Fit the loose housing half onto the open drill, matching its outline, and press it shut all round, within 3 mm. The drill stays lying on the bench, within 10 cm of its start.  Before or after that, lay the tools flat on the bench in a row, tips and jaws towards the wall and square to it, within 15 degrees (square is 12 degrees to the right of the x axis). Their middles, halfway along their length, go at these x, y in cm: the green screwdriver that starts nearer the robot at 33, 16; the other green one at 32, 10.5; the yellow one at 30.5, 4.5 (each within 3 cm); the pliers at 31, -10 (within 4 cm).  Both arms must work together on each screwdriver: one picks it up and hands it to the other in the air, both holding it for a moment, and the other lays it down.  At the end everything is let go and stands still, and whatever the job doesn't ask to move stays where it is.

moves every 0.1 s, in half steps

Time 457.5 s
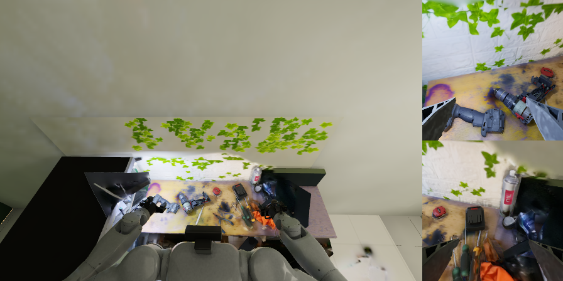C548 R569764362485559579598499520079e601697242 L418763367525558577596499470079e375699248

L493502502500496500500e501504498
L474504510503486500500e505512494
L448510517505474497500e512526489
L426518522507462495500e517542485
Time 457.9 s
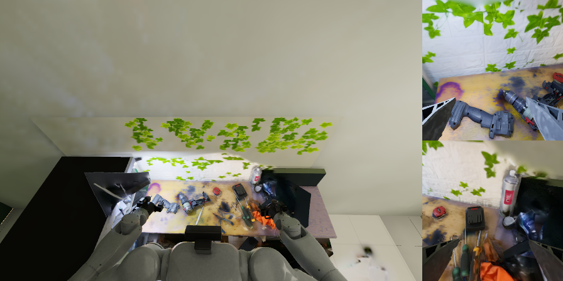C548 R569764362485559579598499520079e601697242 L411764369514556581599499483079e376703247

L411528521506452492500e523556485
L411540515506446489500e530570488
L418556509504440485500e537580496
L438572504502440481500e542590508
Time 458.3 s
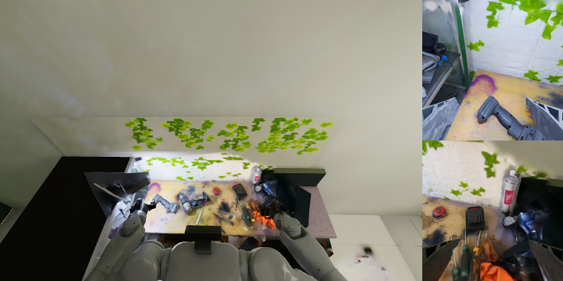C548 R569764362485559579598499520079e601697242 L393774371485554583597492523079e383717246

L466584501498442480500e548596521
L500594500493446477500e552598534
L539594503490452474500e556596548
L571590508487460474500e559588561
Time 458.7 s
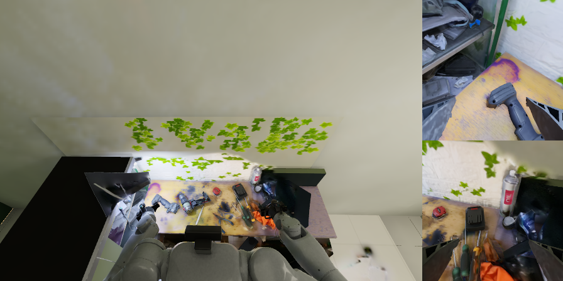C548 R569764362485559579598499520079e601697242 L393793370464563569579482558079e393735253

L598578515486468476500e559578571
L614562518485476480500e556566576
L620544520485484483500e555554575
L613528519487492487500e549542570
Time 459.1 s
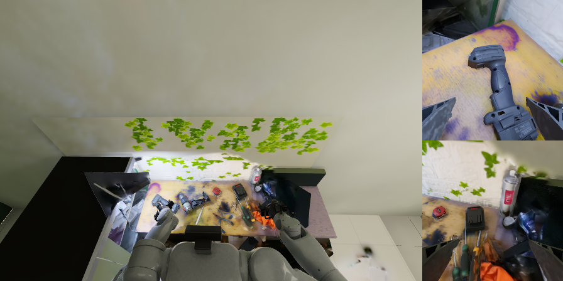C548 R569764362485559579598499520079e601697242 L414805372462575554566481573079e403747266

L597516517490494490500e539528560
L574508513492496494500e529518547
L548502511e519510531
L521500506e508504512
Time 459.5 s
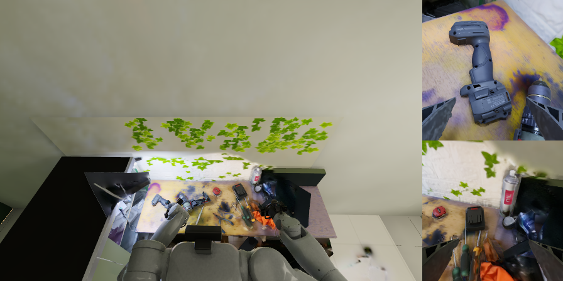C548 R569764362485559579598499520079e601697242 L426807374463578550563482575079e409751274

L506500502
hold
hold
hold
L483508512499498502481
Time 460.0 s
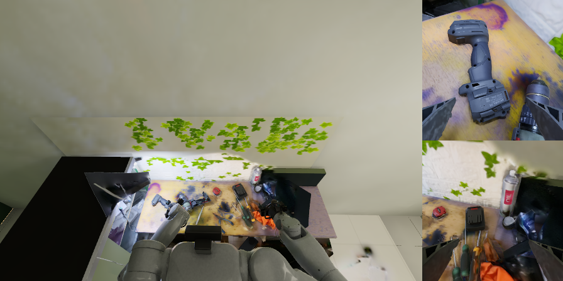C548 R569764362485559579598499520079e601697242 L426807374463579550563482575075e409751275

L466516524496496505481
L440526542494492508488
L425532555492488509500
L424538556492486509500
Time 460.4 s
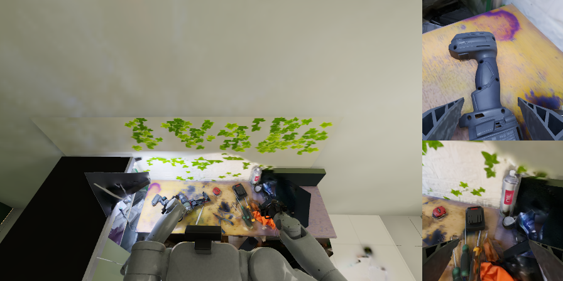C548 R569764362485559579598499520079e601697242 L414813382456578544559489580060e410751283

L432540553491488511500
L459542531491488511500
L484542513493490512500
L502538501494492508500
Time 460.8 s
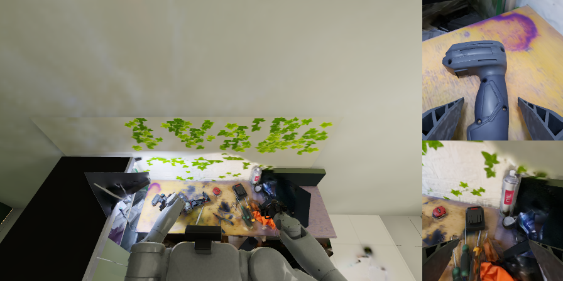C548 R569764362485559579598499520079e601697242 L407821387447577536554498584060e415752292

L503528500495494503500e533508516
L502512501497496503460e522506508
L503506500500498500460
L500500503500500500473
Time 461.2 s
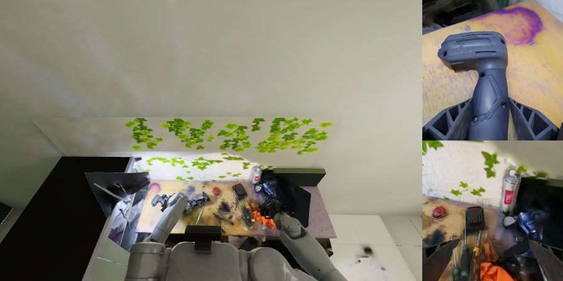C548 R569764362485559579598499520079e601697242 L407824387445576533552500586039e418752294

L500500500500500500482
L500500500500500500482
L500500500500500500482
L503486500504506495490
L506470499509510489490
L503448500515516484490
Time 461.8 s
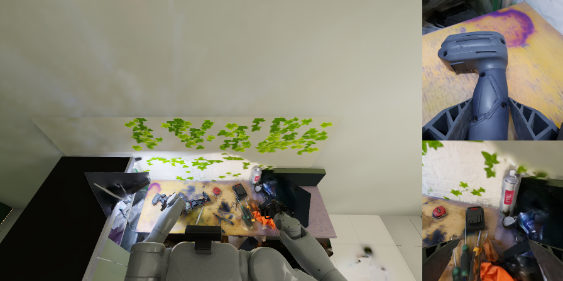C548 R569764362485559579598499520079e601697242 L409820388451578539556493583039e415752290

L504434501518522481490
L504430498519522482490
L503432497519520482490
L503446497514518486490
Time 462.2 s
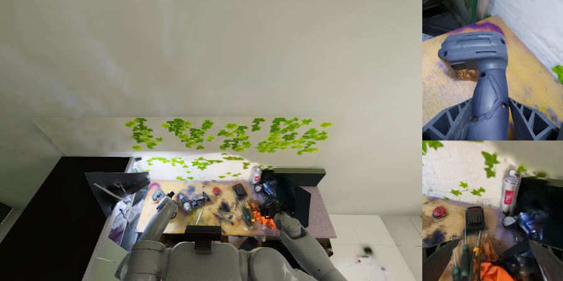C548 R569764362485559579598499520079e601697242 L411808388468577554565476572039e405749280

L498456496512514489490
L498476496507506495490
L494492498
hold
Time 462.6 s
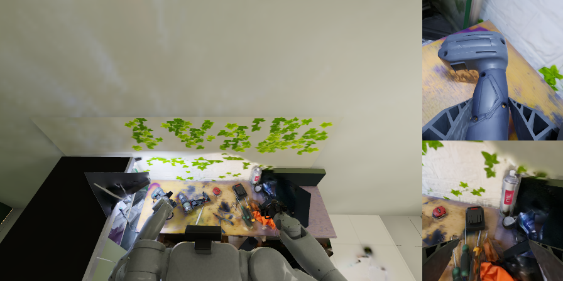C548 R569764362485559579598499520079e601697242 L411802388474576560568470567039e401747275

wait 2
L500496503502502501490e498500499
L506488512506508502490e498498499
L512478523512516507490e496498499
L518468532517522511490e494496498
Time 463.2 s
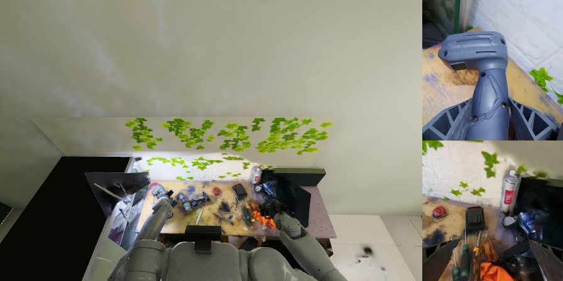C548 R569764362485559579598499520079e601697242 L412799392476571567574468560039e400746275

L532460536519530515490e493496497
L545452539522538518490e493494497
L559450535523546519490e489492494
L572452525522550520490e489492494
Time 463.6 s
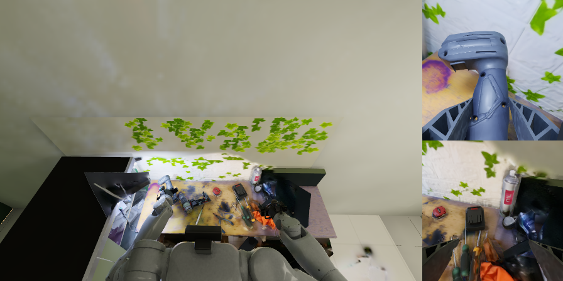C548 R569764362485559579598499520079e601697242 L423789400490556582591472530039e399745275

L587456514520554524490e489492494
L597464501517558524490e488492496
L604474486514562524490e487490494
L603488468510562526490e487490494
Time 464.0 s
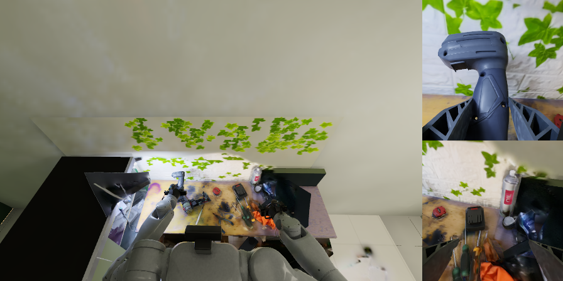C548 R569764362485559579598499520079e601697242 L443781400518546587598488486039e396744274

L601502451506562528490e487490494
L593518436500560528490e487490494
L579528428496556527490e488490496
L567536420491554527490e488490496
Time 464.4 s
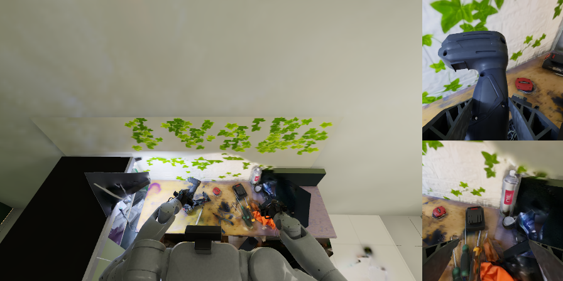C548 R569764362485559579598499520079e601697242 L461785387543553573584507446039e394742273

L551542418489550527490e490490497
L535544418489542527490e491492495
L523542421487536526490e491492495
L513538426485532521490e493492497
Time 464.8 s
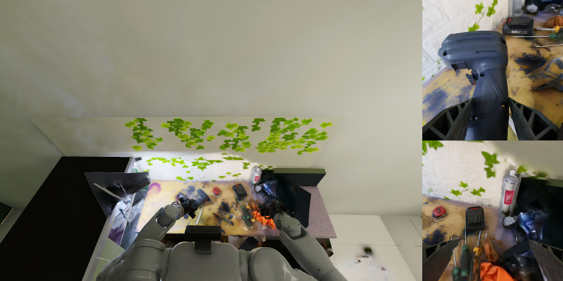C548 R569764362485559579598499520079e601697242 L468794371551567553561515422039e392740272

L505532440488526518490e493494497
L499526450490520515490e494494498
L500520462494514511490e494496498
L498512477495508506490e497496497
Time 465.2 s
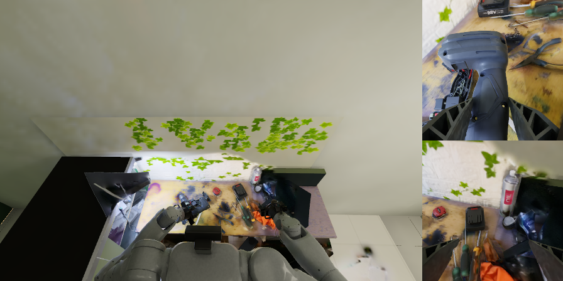C548 R569764362485559579598499520079e601697242 L468799362551575543549515414039e391739272

L500506487e498498499
hold
hold
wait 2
L500506523497504497490
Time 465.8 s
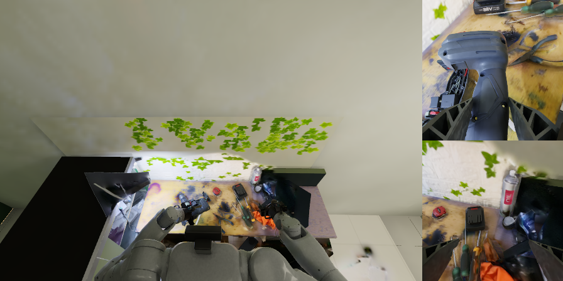C548 R569764362485559579598499520079e601697242 L468800361551576540548514413039e392739273

L499512546493508492490
L496516584490512490490
L497522606487516487490
L497520606489514488490
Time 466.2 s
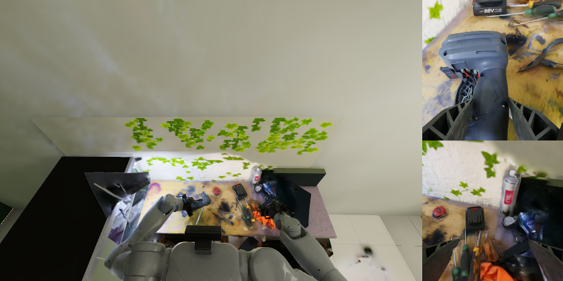C548 R569764362485559579598499520079e601697242 L468804373559575530540504409039e395741286

L498520588490510490490
L503526551495506493490
L503530525
L503522505
